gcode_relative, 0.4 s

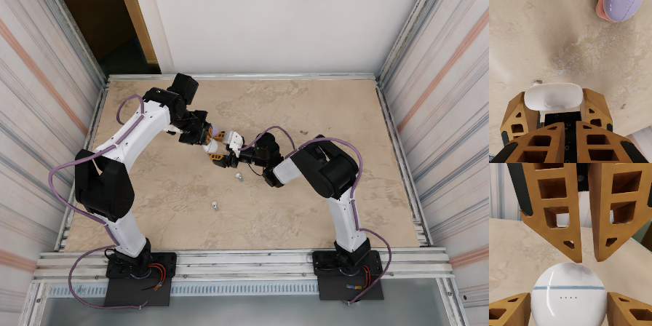R 343 96 121, 29 96 -4, 94 -27 20, 49. L 348 110 164, 15 -40 -90, 92 -27 28, 4. Camera -174 0 939, 49 0 -87, -1 -100 0

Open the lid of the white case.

T1 G91 G1 X-0.1 Y0.1 Z-1.1 A-0.2 B0.1 C-0.1 S7.8
T2 G91 G1 X1.1 Y-1.4 Z0.6 A0.1 B-0.2 C-0.1 S2.6
